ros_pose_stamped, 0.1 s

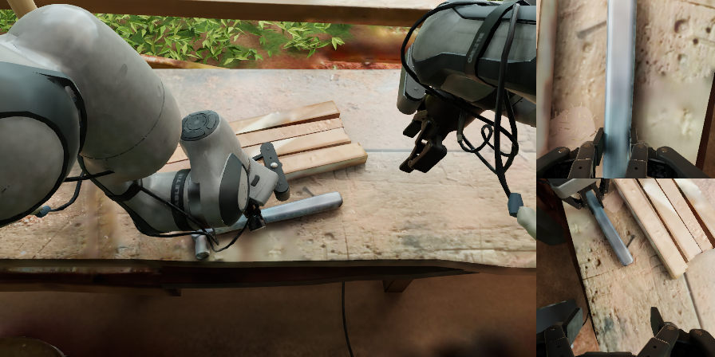R 441 -246 248, 5 25 -97, 98 -21 0, 78. L 416 24 21, 8 -24 -97, -94 -33 1, 32. Camera -9 -24 828, 55 3 -84, 5 -100 0
right_pose: {position: {x: 0.4409, y: -0.2464, z: 0.2482}, orientation: {x: -0.773, y: -0.622, z: -0.098, w: 0.082}}
right_gripper: {position: 0.0784}
left_pose: {position: {x: 0.4164, y: 0.0244, z: 0.0210}, orientation: {x: 0.809, y: -0.575, z: 0.100, w: 0.075}}
left_gripper: {position: 0.0319}

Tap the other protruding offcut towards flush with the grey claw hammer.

right_pose: {position: {x: 0.4409, y: -0.2467, z: 0.2482}, orientation: {x: -0.772, y: -0.622, z: -0.098, w: 0.082}}
right_gripper: {position: 0.0778}
left_pose: {position: {x: 0.4164, y: 0.0244, z: 0.0210}, orientation: {x: 0.809, y: -0.574, z: 0.100, w: 0.074}}
left_gripper: {position: 0.0072}
